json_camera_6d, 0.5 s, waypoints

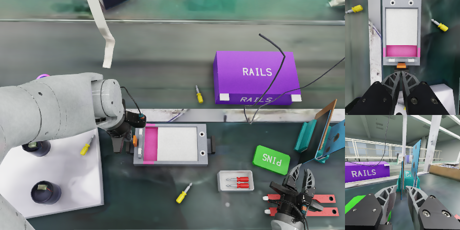R 393 168 794, 46 -77 43, 89 43 -17, 22. L -129 62 781, 14 38 92, 0 92 -38, 0. Camera 859, 1 -38 -92
{"right": {"position": [0.393, 0.168, 0.794], "rotation": [0.051, -0.462, -0.885, 0.885, 0.431, -0.175], "gripper": 0.022}, "left": {"position": [-0.129, 0.062, 0.781], "rotation": [0.990, -0.050, -0.128, -0.003, 0.924, -0.382], "gripper": 0.000}}

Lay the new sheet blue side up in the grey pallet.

{"right": {"position": [0.406, 0.147, 0.805], "rotation": [0.051, -0.461, -0.886, 0.885, 0.431, -0.173], "gripper": 0.022}, "left": {"position": [-0.130, 0.062, 0.781], "rotation": [0.991, -0.047, -0.128, -0.005, 0.924, -0.381], "gripper": 0.000}}
